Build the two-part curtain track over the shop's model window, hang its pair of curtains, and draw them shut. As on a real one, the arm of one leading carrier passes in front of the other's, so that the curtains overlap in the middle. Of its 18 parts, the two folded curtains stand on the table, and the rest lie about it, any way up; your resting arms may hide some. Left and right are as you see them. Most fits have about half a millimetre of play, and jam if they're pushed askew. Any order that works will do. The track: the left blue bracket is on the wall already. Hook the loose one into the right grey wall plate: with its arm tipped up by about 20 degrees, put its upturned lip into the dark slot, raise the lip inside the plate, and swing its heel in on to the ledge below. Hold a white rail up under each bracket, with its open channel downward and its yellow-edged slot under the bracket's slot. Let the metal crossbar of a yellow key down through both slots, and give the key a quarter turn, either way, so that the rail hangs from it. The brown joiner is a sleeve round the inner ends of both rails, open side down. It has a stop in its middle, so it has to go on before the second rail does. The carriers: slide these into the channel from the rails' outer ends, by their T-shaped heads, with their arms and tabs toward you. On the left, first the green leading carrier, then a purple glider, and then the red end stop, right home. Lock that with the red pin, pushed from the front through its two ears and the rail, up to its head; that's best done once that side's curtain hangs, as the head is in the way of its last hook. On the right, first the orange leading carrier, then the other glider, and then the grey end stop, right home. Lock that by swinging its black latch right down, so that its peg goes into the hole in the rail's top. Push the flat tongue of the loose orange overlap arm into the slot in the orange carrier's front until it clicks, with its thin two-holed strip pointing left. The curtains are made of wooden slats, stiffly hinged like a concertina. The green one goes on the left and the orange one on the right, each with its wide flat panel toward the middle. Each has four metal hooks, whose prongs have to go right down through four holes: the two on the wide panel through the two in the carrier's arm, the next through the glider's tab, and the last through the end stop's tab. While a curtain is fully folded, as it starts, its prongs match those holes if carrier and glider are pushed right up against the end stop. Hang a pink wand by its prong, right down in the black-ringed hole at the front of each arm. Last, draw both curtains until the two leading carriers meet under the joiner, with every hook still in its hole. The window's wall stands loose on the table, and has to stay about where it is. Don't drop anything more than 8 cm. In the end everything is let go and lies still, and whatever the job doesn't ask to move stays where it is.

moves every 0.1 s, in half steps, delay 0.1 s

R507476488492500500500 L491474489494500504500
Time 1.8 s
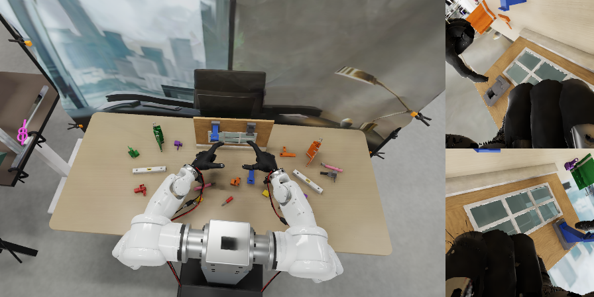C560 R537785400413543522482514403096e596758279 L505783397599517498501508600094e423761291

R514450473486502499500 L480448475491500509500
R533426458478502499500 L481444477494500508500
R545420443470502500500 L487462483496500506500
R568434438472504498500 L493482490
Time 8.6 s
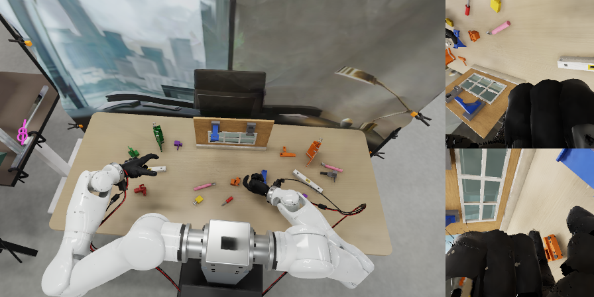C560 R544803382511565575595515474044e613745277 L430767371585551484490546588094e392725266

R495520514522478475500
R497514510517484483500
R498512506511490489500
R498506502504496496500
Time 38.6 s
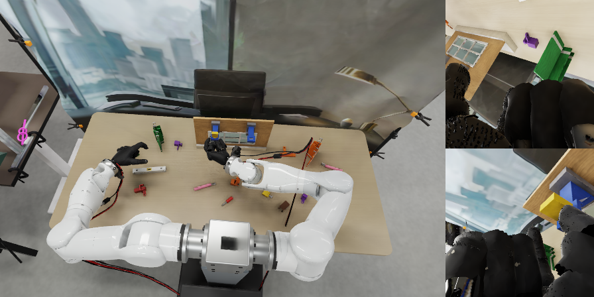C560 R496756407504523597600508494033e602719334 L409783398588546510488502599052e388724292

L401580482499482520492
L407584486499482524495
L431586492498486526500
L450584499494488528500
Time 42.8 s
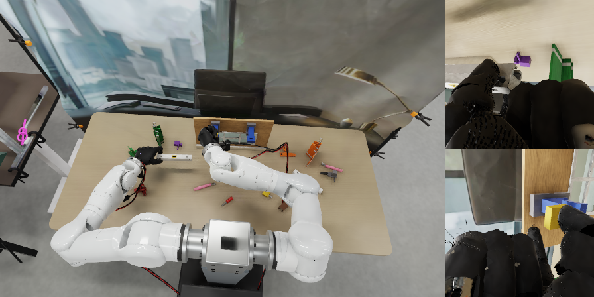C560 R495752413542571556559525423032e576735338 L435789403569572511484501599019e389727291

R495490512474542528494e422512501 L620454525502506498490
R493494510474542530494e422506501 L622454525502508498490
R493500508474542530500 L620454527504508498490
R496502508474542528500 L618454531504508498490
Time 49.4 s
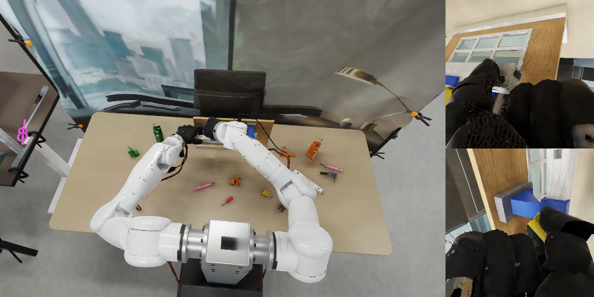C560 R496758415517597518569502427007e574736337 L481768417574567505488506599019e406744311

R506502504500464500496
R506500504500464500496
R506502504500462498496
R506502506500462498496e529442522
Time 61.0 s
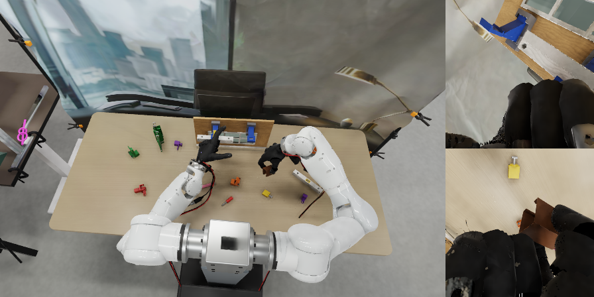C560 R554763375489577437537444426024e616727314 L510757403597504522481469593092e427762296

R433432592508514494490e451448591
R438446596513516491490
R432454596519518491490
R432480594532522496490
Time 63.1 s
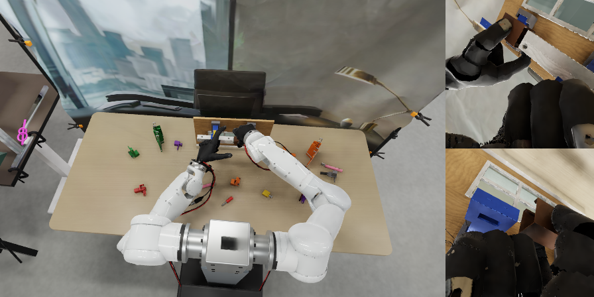C560 R524769414472596500496498400024e601733326 L510757403598504522481469593092e427762296

R492500500
R492500502
R492498502
R492498500
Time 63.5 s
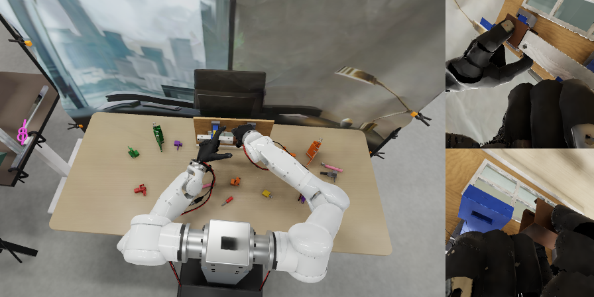C560 R523769414472596500496498400024e600733327 L510757403598504522481469593092e427762296

R490498501
R488498501
R486498501
R486500501
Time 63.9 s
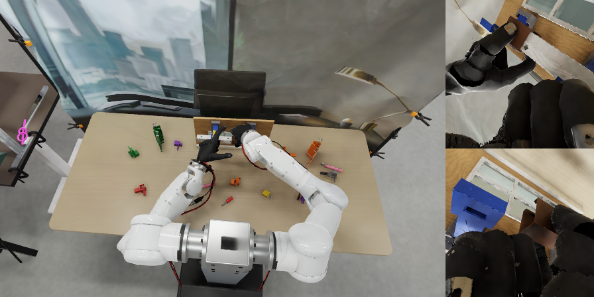C560 R521769415472596500496498400024e599733328 L510757403598504522481469593092e427762296

R484500501
R488500501
R490498501
R492498500
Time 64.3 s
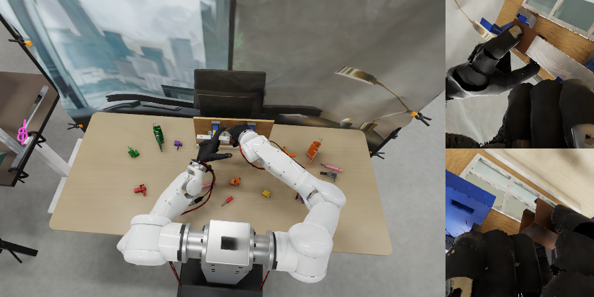C560 R519769415472596500496498400024e597734329 L510757403598504522481469593093e427762296

R490498501
R494500500
hold
hold
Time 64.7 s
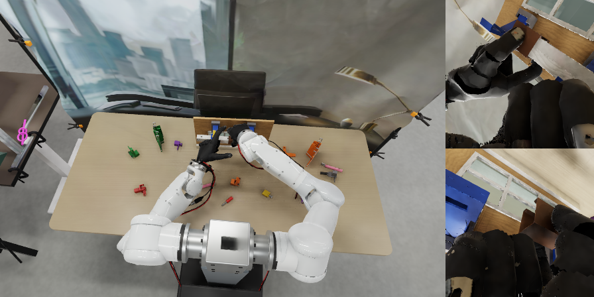C560 R518769415472596500496498400024e597734329 L510757403598504522481469593093e427762296

hold
R498500500500500502516
R498500500500500502516
R500500500500500500515
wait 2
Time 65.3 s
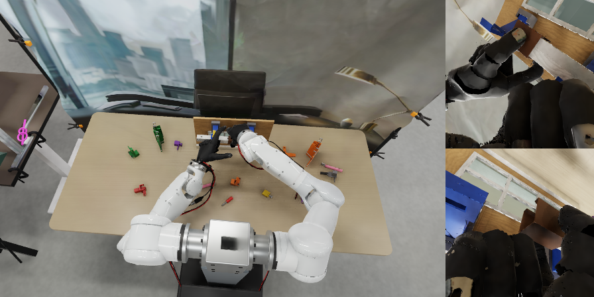C560 R518769415472596500496498400033e597734329 L510757403598504522481469593093e427762296

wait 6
R504488500
R508478500
R510468501
R512466501
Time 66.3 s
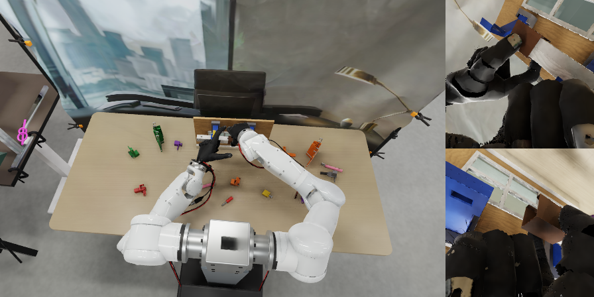C560 R518766415472596499496498400034e597733330 L510757403598504522481469593093e426762296

R510470501 L492514474497510510500
R508478502 L487528451493520520500
R504490500 L496550428492530531490
L513564415490536537490
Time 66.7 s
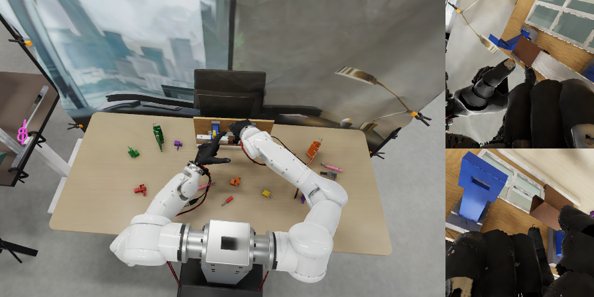C560 R520761415472596500496498400034e598731330 L510761397598514512493470595090e421759294

L537578416490536541483
L554582425494534538488
L568582440496532536486
L575582451496528536491
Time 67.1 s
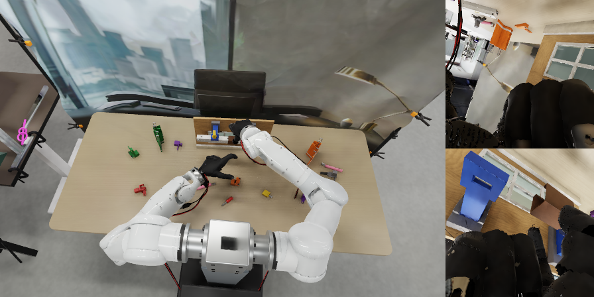C560 R520761415472596500496499400034e599731330 L519780380588544483528480594066e416756297

L584578463498526536487
L588578471500526536491
L593578484502524534493
L596578490502522534500
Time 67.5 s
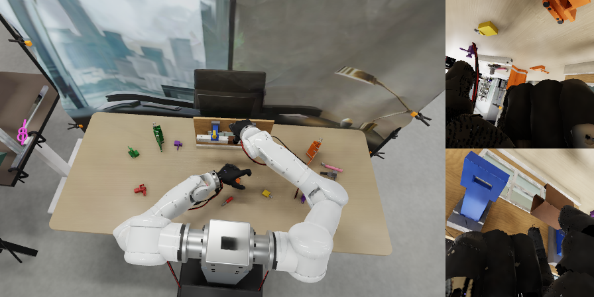C560 R520761415472596500496499400034e599731330 L535794373572563470547489588050e424759305

L586570499502518532500
L576560505504514528500
L555544509503510520500
L536530506503506514500
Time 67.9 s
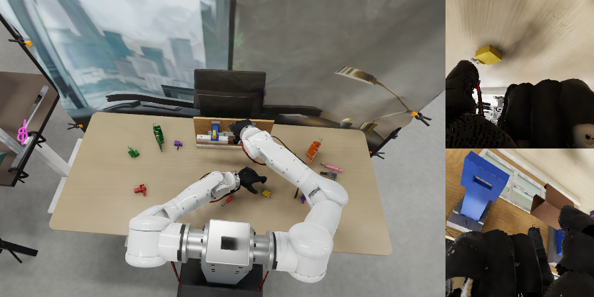C560 R520761415472596500496499400034e599731330 L553809373552577463559499581048e441760316

L514516505502502508500
L504506502
hold
hold
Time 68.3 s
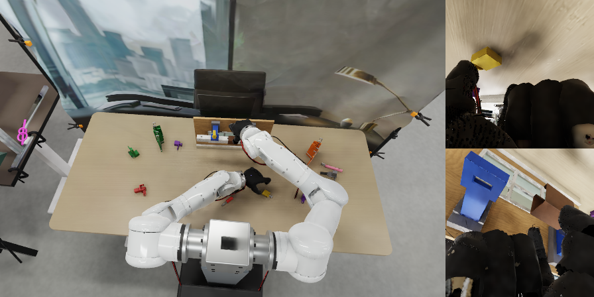C560 R520761415472596500496498400034e599731330 L555811373549579463560500580048e445760318

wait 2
L510514495500500500495
L517524489500502500495
L519524485
L513520487
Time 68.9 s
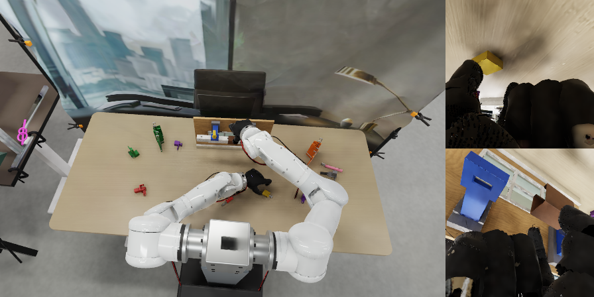C560 R520761415472596500496498400034e599731330 L557813372549579464560500580042e447760318

L511516489
L509516491
L508514494
L506510494
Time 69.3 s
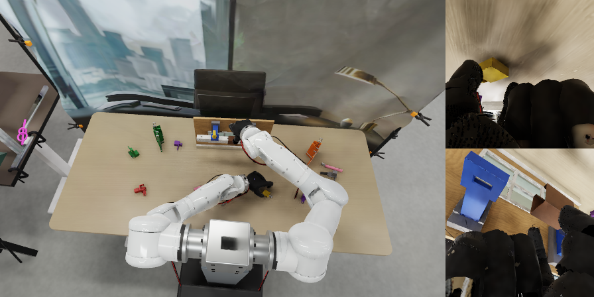C560 R520761415472596500496498400034e599731330 L559817371549579463561500579042e449761318

L506510494
L508510494
L506510494
L504506496500500500460
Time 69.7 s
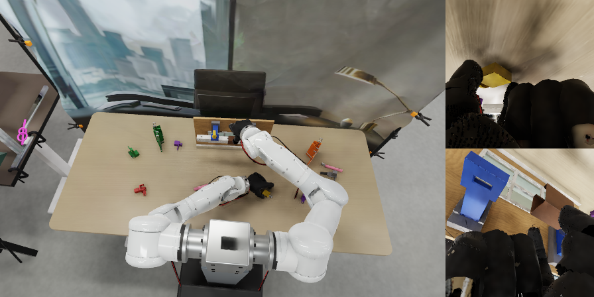C560 R520761415472596500496498400034e599731330 L560818370549579463561500579042e450761318

L502502498500500500460
L498504498500500502480
L498504498500500502480
L498504498500500502480
L498504498
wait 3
R523490491496512504500 L500490498
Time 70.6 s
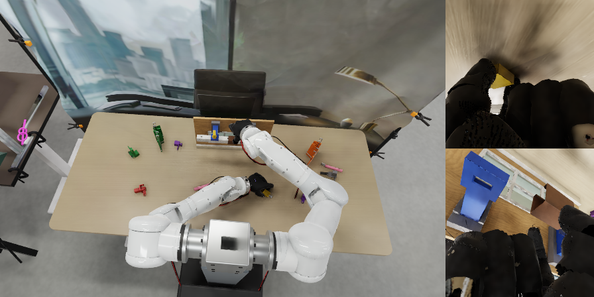C560 R520761415472596500496498400034e599731330 L561818370549580464561499580024e451761317

R547480481491524511500 L500478498
R580474469489536517500 L500462502
R602474458487544519500 L502452506
R613484455489542517500 L502458508
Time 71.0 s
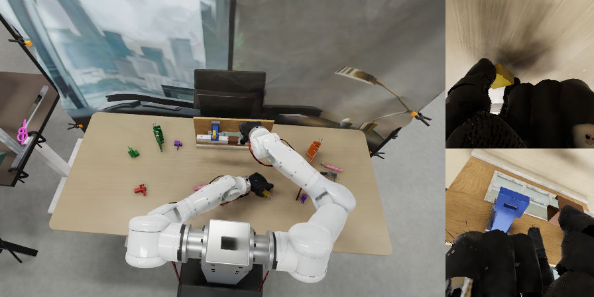C560 R535757409462592500472488405034e607730322 L560814369547580463561501579024e449761317

R613490455493540516500 L502468506
R617502455497538514500 L502480506
R617508455499534512500e552504401 L502486506
R619518453499530510500e544504393 L502490506
